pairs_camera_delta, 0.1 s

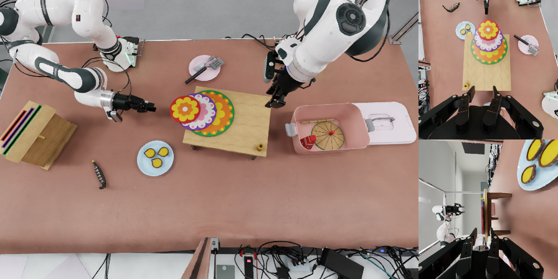R -268 -151 990, 98 18 -3, -3 32 95, 36. L 216 -146 754, -22 29 93, 18 -93 33, 51. Camera 1046, -2 -34 -94

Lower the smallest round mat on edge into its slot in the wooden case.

R: position x=+39 y=-7 z=-7 rotation rx=-0.8 ry=+2.6 rz=-0.9 grip=-1 | L: position x=+0 y=+0 z=+0 grip=-1
